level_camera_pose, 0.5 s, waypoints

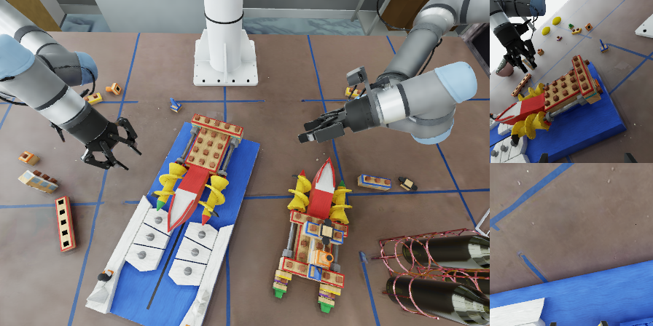R -282 557 262, 38 90 -19, 50 -2 87, 49. L 174 489 316, -79 61 0, 41 53 75, 85. Camera 705, 4 91 42, 100 -5 0
R430639315538590481550498587049 L543622329421561500541553575085

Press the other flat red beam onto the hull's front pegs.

R408640299521597492470514594049 L502603338401517502515583553085
